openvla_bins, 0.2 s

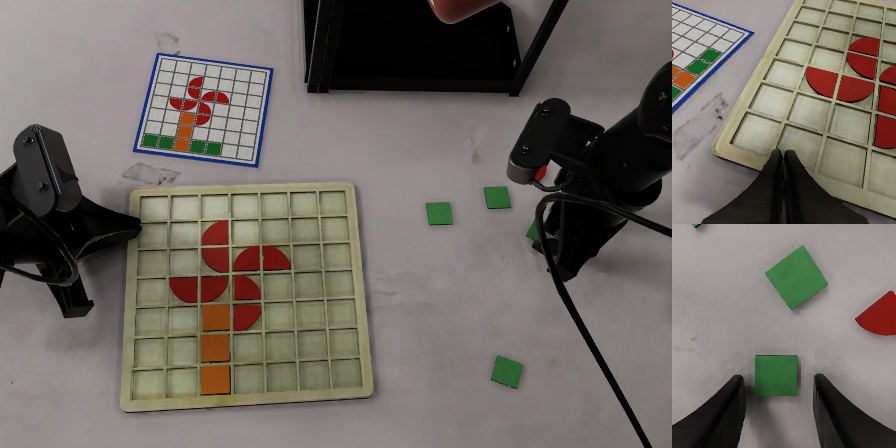R 216 3 793, -24 35 91, 48 -77 42, 38. L -197 5 751, 70 -1 71, 40 83 -39, 0. Camera 702, 10 -45 -89

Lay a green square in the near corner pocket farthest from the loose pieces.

128 130 130 127 128 128 98 128 128 128 128 128 128 0
